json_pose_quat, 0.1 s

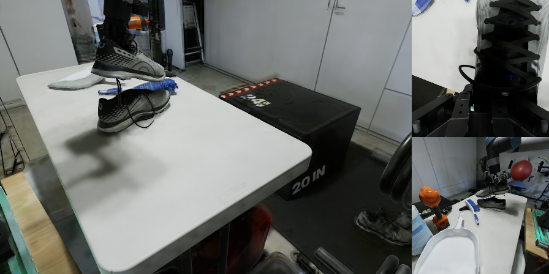R 483 170 208, -30 1 -95, 31 -94 -11, 18. Camera 139 -602 435, 57 61 -55, 73 -69 0
{"arm": {"position": [0.483, 0.170, 0.208], "rotation": [0.030, -0.974, -0.164, 0.150], "gripper": 0.018}}

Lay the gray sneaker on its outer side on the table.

{"arm": {"position": [0.476, 0.103, 0.234], "rotation": [0.182, -0.962, -0.163, 0.123], "gripper": 0.000}}
